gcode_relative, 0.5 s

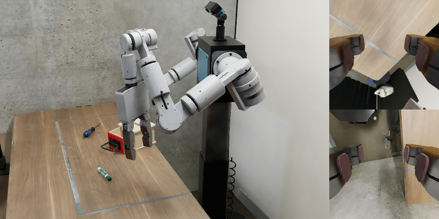R 352 -440 90, 1 0 -100, 100 -1 1, 101. L 437 443 193, -9 -1 -100, -65 -75 7, 102. Base. Camera 504 1818 873, -12 -93 -34, -99 12 0

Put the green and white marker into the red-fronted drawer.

M100 (base) 25.1 -0.7 -2.6
